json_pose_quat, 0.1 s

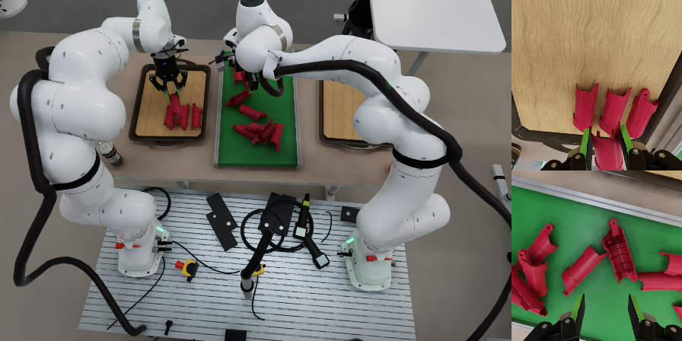R 511 38 150, -2 1 -100, 96 28 -2, 57. L 482 324 112, -32 -6 -95, 27 -96 -3, 35. Camera -274 3 1085, 42 0 -91, 4 -100 1
{"right": {"position": [0.511, 0.038, 0.150], "rotation": [0.011, -0.599, -0.800, 0.001], "gripper": 0.057}, "left": {"position": [0.482, 0.324, 0.112], "rotation": [0.006, 0.976, 0.139, -0.165], "gripper": 0.035}}

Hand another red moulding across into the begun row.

{"right": {"position": [0.536, 0.049, 0.128], "rotation": [0.002, -0.511, -0.858, 0.051]}, "left": {"position": [0.479, 0.376, 0.091], "rotation": [0.004, 0.984, 0.055, -0.172], "gripper": 0.000}}
